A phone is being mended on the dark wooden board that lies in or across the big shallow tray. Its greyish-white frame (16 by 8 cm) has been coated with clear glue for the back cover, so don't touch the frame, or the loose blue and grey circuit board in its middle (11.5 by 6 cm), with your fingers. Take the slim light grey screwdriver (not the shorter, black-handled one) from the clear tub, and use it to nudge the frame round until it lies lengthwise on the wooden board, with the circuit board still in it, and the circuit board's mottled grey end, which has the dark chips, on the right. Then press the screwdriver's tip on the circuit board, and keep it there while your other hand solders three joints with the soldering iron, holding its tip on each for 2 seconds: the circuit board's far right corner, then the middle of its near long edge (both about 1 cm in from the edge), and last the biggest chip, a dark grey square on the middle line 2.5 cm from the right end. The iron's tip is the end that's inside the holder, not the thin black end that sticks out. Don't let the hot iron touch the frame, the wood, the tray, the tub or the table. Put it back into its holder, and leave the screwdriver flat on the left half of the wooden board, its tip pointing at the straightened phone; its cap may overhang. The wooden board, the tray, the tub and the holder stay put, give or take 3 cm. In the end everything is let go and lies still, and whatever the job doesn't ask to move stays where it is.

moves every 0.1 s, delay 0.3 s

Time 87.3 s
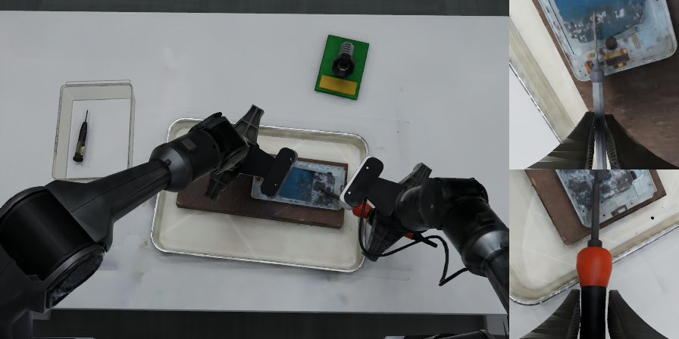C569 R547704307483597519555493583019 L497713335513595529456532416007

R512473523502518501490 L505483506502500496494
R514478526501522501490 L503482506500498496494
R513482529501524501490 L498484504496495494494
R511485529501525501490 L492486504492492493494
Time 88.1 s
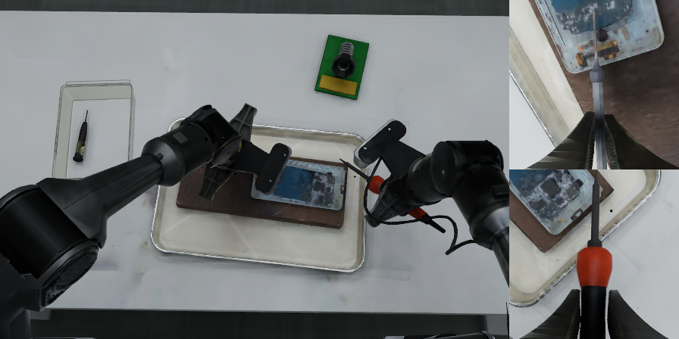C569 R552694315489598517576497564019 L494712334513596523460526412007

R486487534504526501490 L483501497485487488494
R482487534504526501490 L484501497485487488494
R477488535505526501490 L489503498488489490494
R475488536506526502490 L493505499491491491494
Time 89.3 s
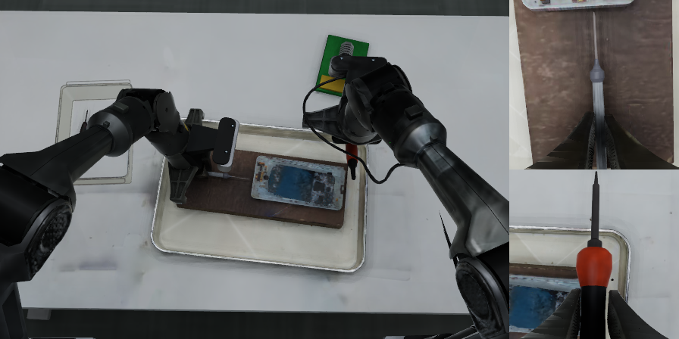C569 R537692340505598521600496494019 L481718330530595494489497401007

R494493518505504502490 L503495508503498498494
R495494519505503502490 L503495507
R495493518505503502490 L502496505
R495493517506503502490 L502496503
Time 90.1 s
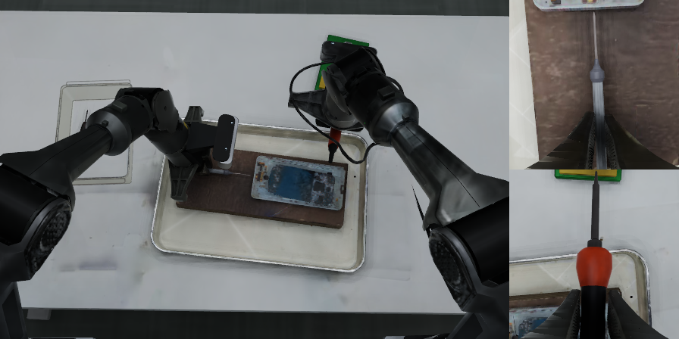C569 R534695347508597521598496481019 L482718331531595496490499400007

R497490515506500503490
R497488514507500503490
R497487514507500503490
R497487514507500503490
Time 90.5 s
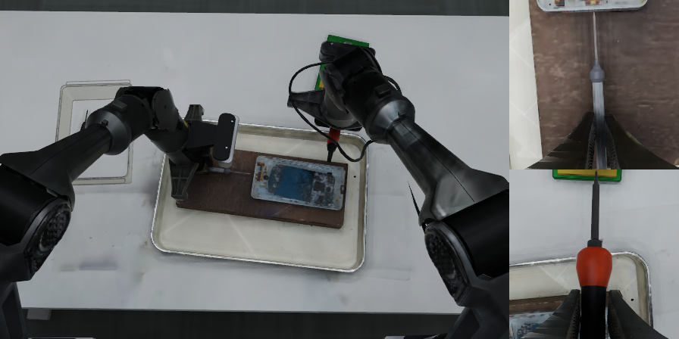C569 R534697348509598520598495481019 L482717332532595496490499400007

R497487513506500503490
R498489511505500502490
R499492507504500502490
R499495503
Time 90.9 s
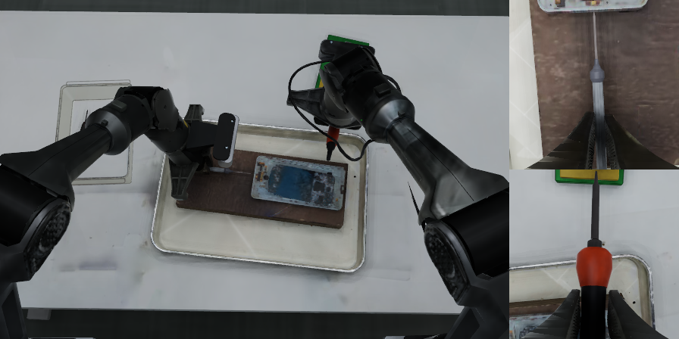C569 R533696349508597522598496481019 L482717332532595497490500400007

R500496501
hold
hold
hold
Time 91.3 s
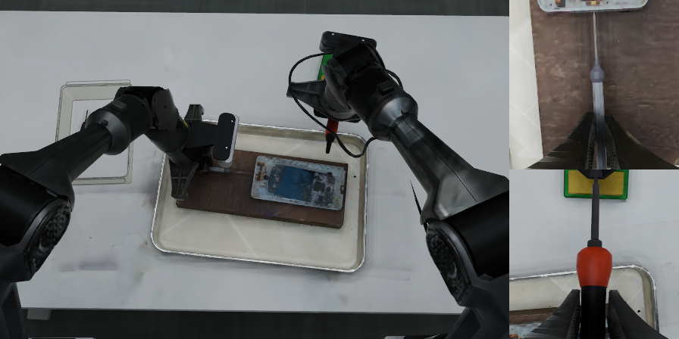C569 R533694351506596526598499481019 L482717332532595497490500400007

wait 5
R500502501499500500490 L499501500
R501502504498500500490 L499503499
R502504510497500500490 L499505498
R504507516496500500490 L498508498
R505512522496500500490 L498509497
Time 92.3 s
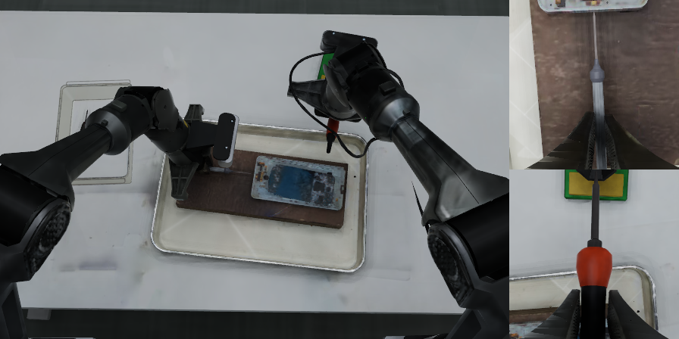C569 R533694351506596526598499481019 L482717332532595497491500400007

R506515525497500500490 L498510496
R506515526 L498509497
R505514523 L498509496
R504511519 L498508496
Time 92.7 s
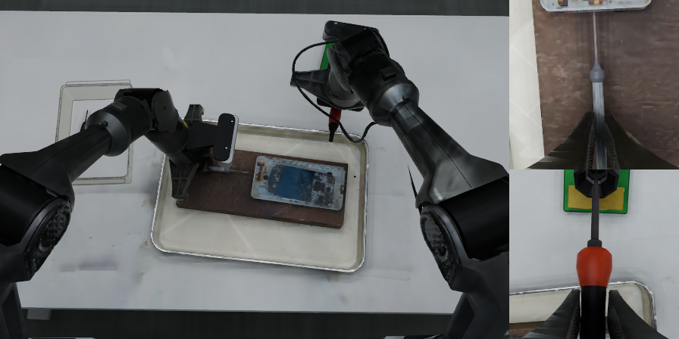C569 R535696357506597525598499481019 L482718332532595498491501400007

R502509515 L498508496
R502508512 L498507496497501501494
R501507510 L498507496497501501494
R501506508 L498505497
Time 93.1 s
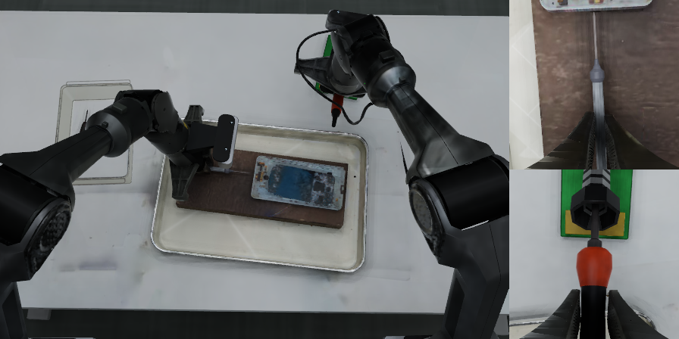C569 R536700365506597524598499481019 L482718332533595498491502400007

R501505507 L499502499
R501505507
R501505507
R501504506
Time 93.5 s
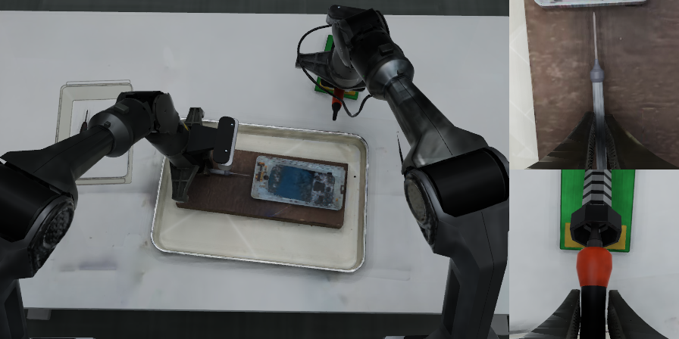C569 R537701368506597524598499481019 L482720332532595497490500400007

R500503505
R500502503
R500502502
R499501501
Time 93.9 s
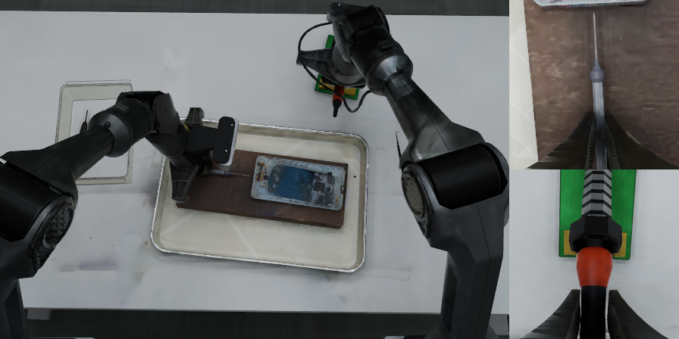C569 R538703370506597524598499481019 L482720332532595497490500400007

hold
hold
hold
hold
R500501500500501500524 L500500501501500500516
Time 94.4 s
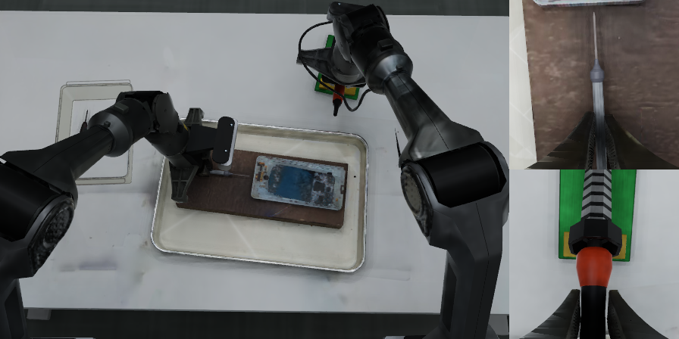C569 R538703371506597523598499481019 L482720332532595496490499400007

R500501500500501500524 L500500501501500500516
R500501500500501500519 L500500501501500500512
hold
hold
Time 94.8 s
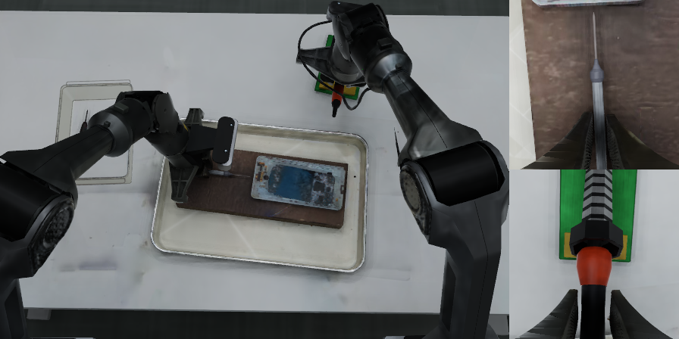C569 R537703371506597523598499481030 L482720331532595496490499400015

hold
hold
L500498500
L500495499
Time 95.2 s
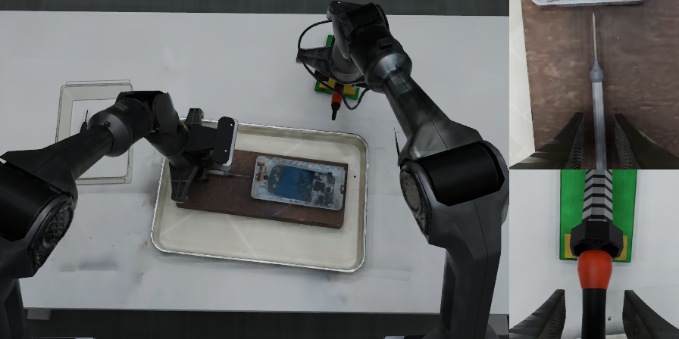C569 R537703371506597523598499481041 L482720331532595496490499400021

R500498498 L500486499
R500494498 L500477500
R499486495 L500463500
R498477492 L499454500
R496466487502499500500 L499457500
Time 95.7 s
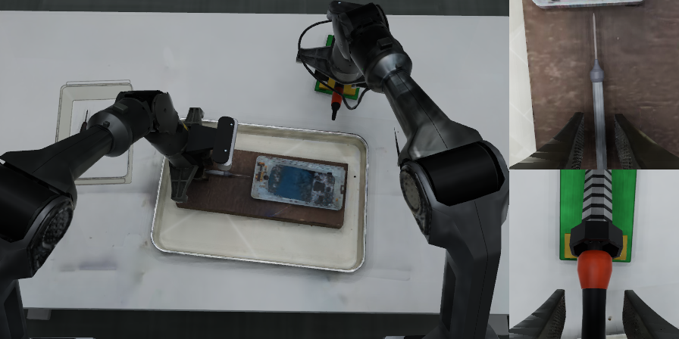C569 R537703371506597523598499480041 L482719331532595496490500400021

R494460483503499501500 L498465500
R495468485503499501500 L497479500
R496480487 L497488500
R498489490 L498493500
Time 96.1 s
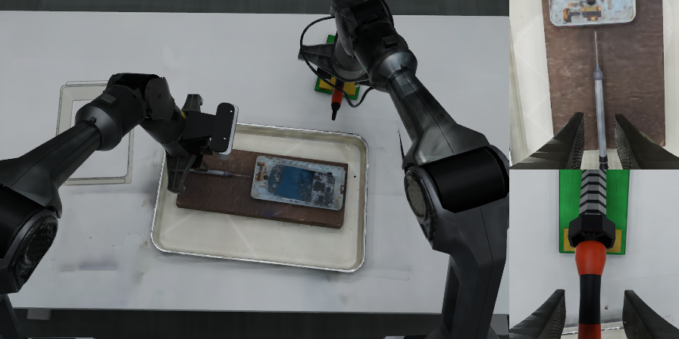C569 R538696369506597524598499480041 L482707332533594497489500401021

R499492490 L498494501
R499494492 L499494501
R498496494 L499495501
R498498495 L499497501
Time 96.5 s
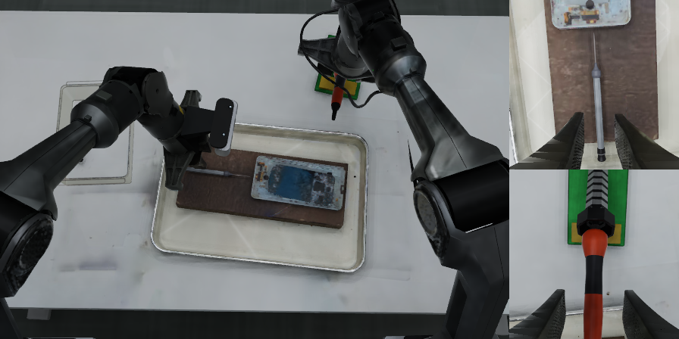C569 R537689366505596526598501480041 L482704331532595496490500401021

R499498495
R499498495
R499498496
R499498497
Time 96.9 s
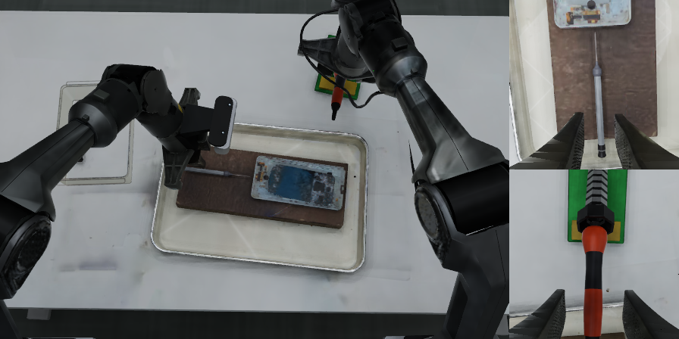C569 R537688366505596526598501480041 L482703332532595497490500401021

R500499498
hold
hold
hold
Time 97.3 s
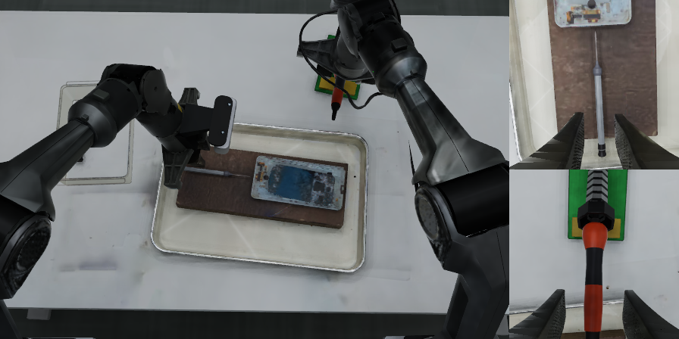C569 R536688365505597525598500480041 L482703332532595497490500400021

hold
hold
hold
hold
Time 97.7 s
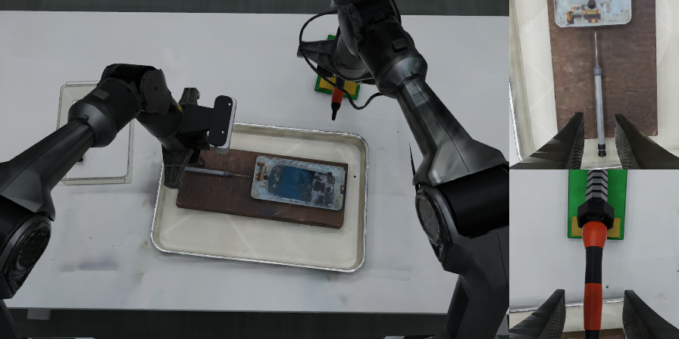C569 R536688365505597525598500480041 L482703332532595497490500400021

hold
hold
hold
hold
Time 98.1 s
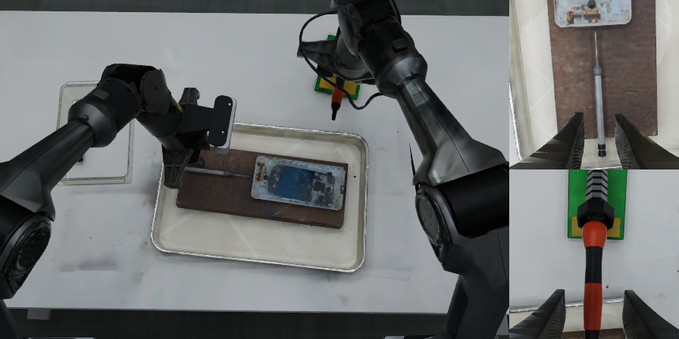C569 R536688365505597525598500480041 L482703332532595497490500400021

hold
hold
hold
hold
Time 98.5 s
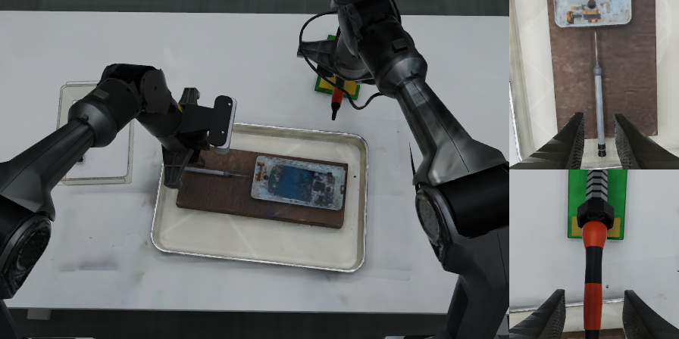C569 R536688365505597525598500480041 L482703332532595497490500400021

done
